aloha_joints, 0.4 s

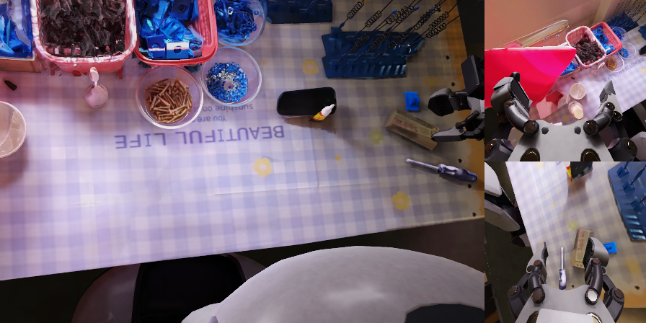R joints 29 -41 -84 -72 -37 -57 -38, 349 -355 107, -10 68 -73, 91 -23 -34, 66. L joints 102 -53 -145 -121 11 -32 -79, 353 443 349, 76 -31 -57, -39 -92 -2, 121. Camera 141 202 846, 17 -25 -95, -3 -97 25
[1.787, -0.929, -2.538, -2.118, 0.185, -0.562, -1.381, 1.00, 0.500, -0.714, -1.461, -1.251, -0.645, -0.997, -0.660, 0.55]

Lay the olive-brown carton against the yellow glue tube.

[1.787, -0.929, -2.538, -2.118, 0.185, -0.562, -1.381, 1.00, 0.437, -0.908, -1.673, -1.104, -0.640, -1.000, -0.871, 0.55]
